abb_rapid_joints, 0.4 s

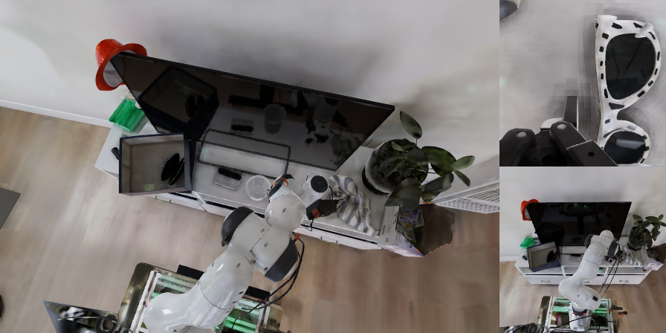R joints -24 57 -3 -97 9 156 -75, 562 -306 14, 0 -1 -100, -67 74 0, 64. Camera 253 -111 1329, 30 8 -95, 27 -96 0
MoveAbsJ [-24.1,56.7,-3.2,-97.3,9.1,155.7,-75.0], vmax, fine, tool0;
g_MoveTo 64.3;

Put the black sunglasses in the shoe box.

MoveAbsJ [-24.6,56.3,-2.8,-97.5,9.3,155.2,-74.9], vmax, fine, tool0;
g_MoveTo 8.9;
